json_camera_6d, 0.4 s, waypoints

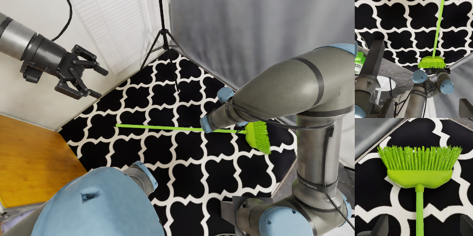R 387 2 1008, 54 38 75, -5 91 -42, 88. L -223 -100 487, 65 35 68, 5 -91 42, 79. Camera 1176, -2 -42 -91
{"right": {"position": [0.387, 0.002, 1.008], "rotation": [0.840, -0.186, -0.509, -0.054, 0.906, -0.420], "gripper": 0.088}, "left": {"position": [-0.223, -0.100, 0.487], "rotation": [-0.761, 0.238, 0.604, 0.051, -0.906, 0.421], "gripper": 0.079}}

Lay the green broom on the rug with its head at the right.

{"right": {"position": [0.386, 0.001, 1.004], "rotation": [0.840, -0.186, -0.509, -0.054, 0.906, -0.420], "gripper": 0.088}, "left": {"position": [-0.223, -0.100, 0.487], "rotation": [-0.761, 0.238, 0.604, 0.051, -0.906, 0.421], "gripper": 0.079}}
